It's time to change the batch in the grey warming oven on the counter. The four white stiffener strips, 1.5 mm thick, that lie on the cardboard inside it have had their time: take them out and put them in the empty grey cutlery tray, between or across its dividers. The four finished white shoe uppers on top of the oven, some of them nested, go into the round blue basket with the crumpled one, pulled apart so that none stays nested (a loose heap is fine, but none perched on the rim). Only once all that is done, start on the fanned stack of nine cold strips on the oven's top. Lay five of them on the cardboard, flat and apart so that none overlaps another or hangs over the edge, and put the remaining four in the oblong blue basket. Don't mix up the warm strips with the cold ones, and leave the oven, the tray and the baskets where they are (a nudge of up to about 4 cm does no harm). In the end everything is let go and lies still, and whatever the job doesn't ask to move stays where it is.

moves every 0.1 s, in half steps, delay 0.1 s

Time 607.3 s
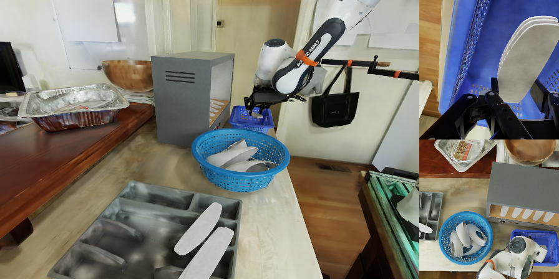C526 R558587485501591542401505490040e615463383

R465552524505502513490
R466538526507502512490
R469530527507500512490
R470516524507500512490
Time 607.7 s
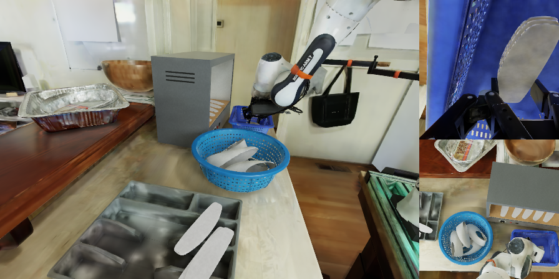C526 R558598485501591541401505491040e611468387

R470504524507500512490
R471496521507502512490
R471492519507502512490
R471490519507502512490
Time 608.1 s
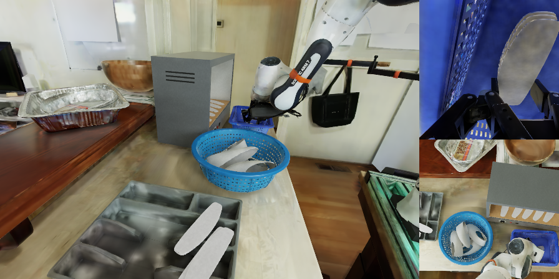C526 R557600486500591542401505491040e609470388

R473490518507500512490
R472490516505500513490
R477492513503500510490
R484494509503500505490
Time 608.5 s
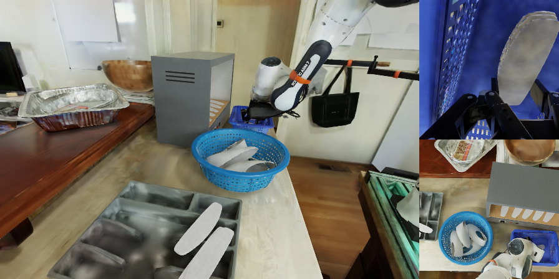C526 R555600487498590543400502491040e609470388

R492496507
R496496505
R500498500
hold
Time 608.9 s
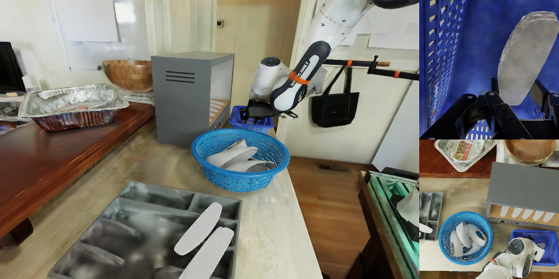C526 R554599488496589544400500491040e608471389

hold
hold
hold
R501500497498500501514
R501500497498500501512
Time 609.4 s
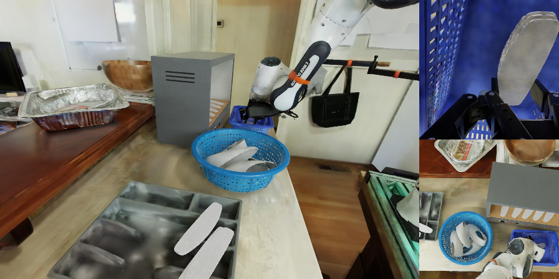C526 R554599489496589545400500491040e608471389

R501500497498500501512
hold
hold
hold
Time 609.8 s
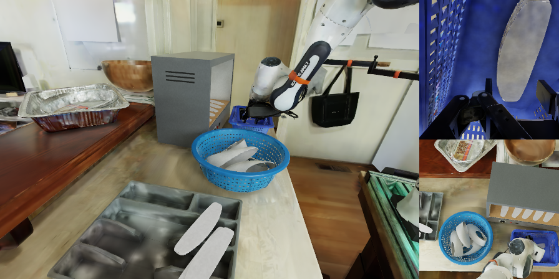C526 R554599488496590544400500491052e609471389

hold
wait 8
R502480496500500500512
R502460495500500500512
R503412489499500498510
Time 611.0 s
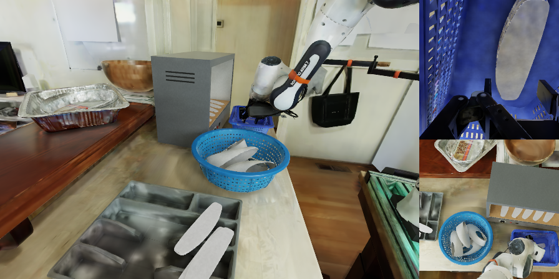C526 R553598489495589544400499491058e610470389

R507372484
R512342477
R518328471
R521344468
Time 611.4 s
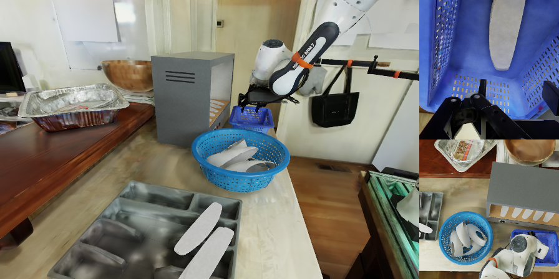C526 R551580490494589545400498490064e616463384

R522364467
R520400470
R517428474
R514458480
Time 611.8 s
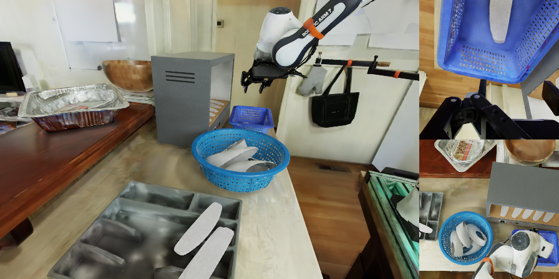C526 R552558487494589545400498490064e625455376

R514480485
R513496490
R511504491
R512508493
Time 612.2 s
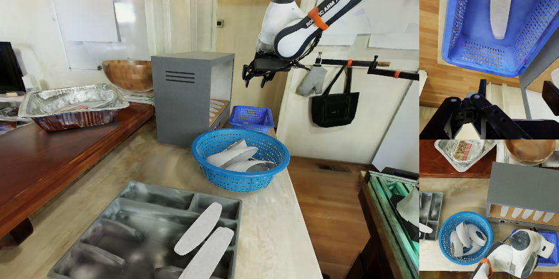C526 R553553486494589545401498490064e628453374

R510508494
R510506494
R510506494
R508504493
R504502495
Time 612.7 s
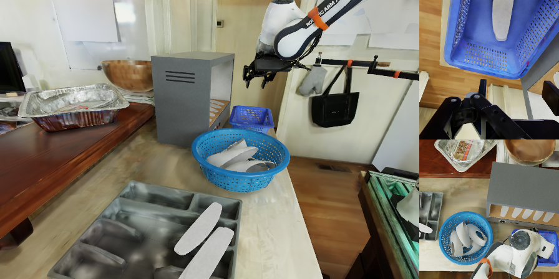C526 R554554485495590544400499491064e628453374

hold
hold
hold
hold
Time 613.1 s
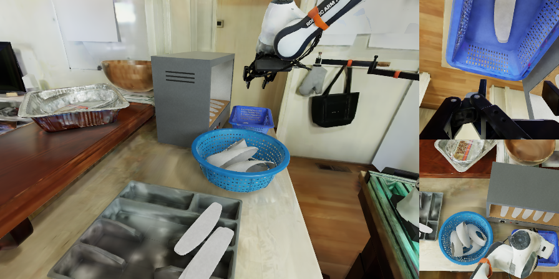C526 R554554485496590544400500491064e628453374

hold
hold
hold
hold
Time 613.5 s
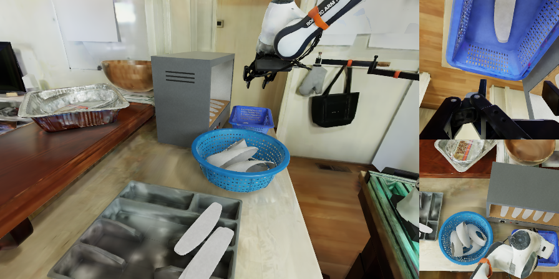C526 R554554485496590544400500491064e628453374

hold
hold
hold
hold
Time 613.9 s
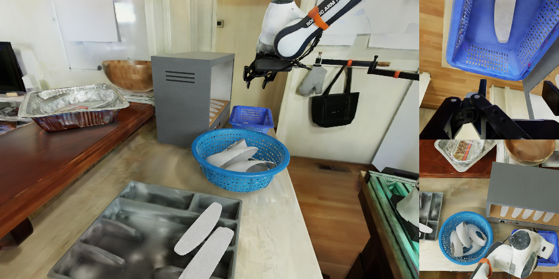C526 R554554485496590544400500491064e628453374

hold
hold
hold
hold
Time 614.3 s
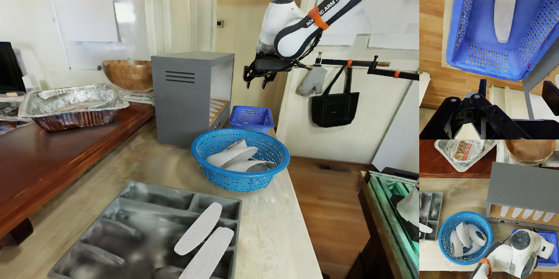C526 R554554485496590544400500491064e628453374

done
